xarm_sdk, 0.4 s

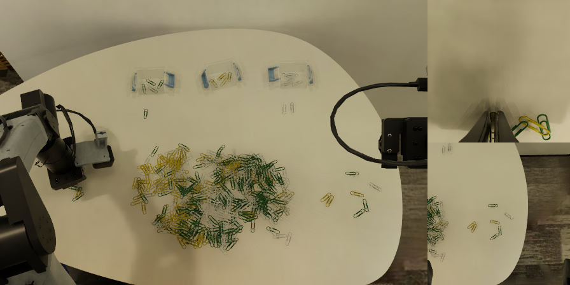R 273 -281 293, 43 -1 -90, -1 -100 0, 98. L 329 342 13, 0 0 -100, -93 -38 0, 7. Camera 3 -5 853, 44 4 -90, 2 -100 -4
right.set_servo_cartesian([272.6, -280.6, 293.0, 179.8, -25.4, -0.7])
right.set_gripper_position(849)
left.set_servo_cartesian([328.9, 341.8, 13.0, -180.0, -0.1, -67.7])
left.set_gripper_position(58)

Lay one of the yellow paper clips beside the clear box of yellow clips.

right.set_servo_cartesian([272.5, -280.4, 293.1, 179.8, -25.4, -0.7])
right.set_gripper_position(850)
left.set_servo_cartesian([336.1, 329.3, 63.2, -179.8, -1.0, -63.4])
left.set_gripper_position(37)
